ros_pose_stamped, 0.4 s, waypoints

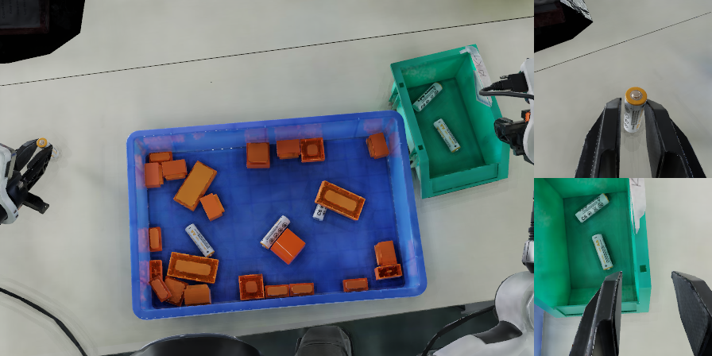R 333 -375 118, 49 4 -87, 8 -100 0, 33. L 378 233 54, 78 -46 -41, -49 -87 4, 14. Camera 75 -42 932, 26 -2 -97, -9 -100 0
right_pose: {position: {x: 0.3329, y: -0.3749, z: 0.1177}, orientation: {x: -0.967, y: -0.038, z: -0.253, w: 0.012}}
right_gripper: {position: 0.0331}
left_pose: {position: {x: 0.3781, y: 0.2333, z: 0.0545}, orientation: {x: 0.815, y: -0.205, z: 0.519, w: 0.154}}
left_gripper: {position: 0.0140}

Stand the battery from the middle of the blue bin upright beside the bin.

right_pose: {position: {x: 0.3328, y: -0.3751, z: 0.1176}, orientation: {x: -0.967, y: -0.042, z: -0.252, w: 0.015}}
right_gripper: {position: 0.0340}
left_pose: {position: {x: 0.3768, y: 0.2348, z: 0.0530}, orientation: {x: 0.815, y: -0.207, z: 0.519, w: 0.154}}
left_gripper: {position: 0.0000}
